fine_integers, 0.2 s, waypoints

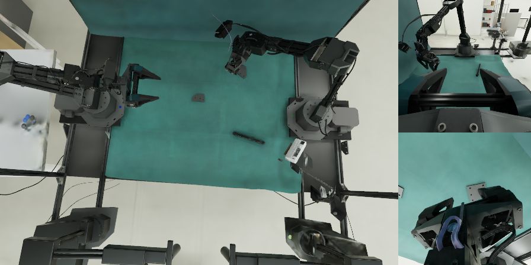R 216 -129 57, 0 1 -100, 86 -52 -1, 65. L 0 181 279, -1 -100 -6, -100 1 1, 65. Camera -313 13 1048, 21 1 -98, 6 -100 0
21597,-12892,5723,-27254,-15356,-100,6464,16,18145,27850,12489,-12459,11700,6540

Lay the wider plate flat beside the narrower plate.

22159,-14443,3812,-27779,-14601,269,6540,16,18145,27851,12488,-12447,11698,6540
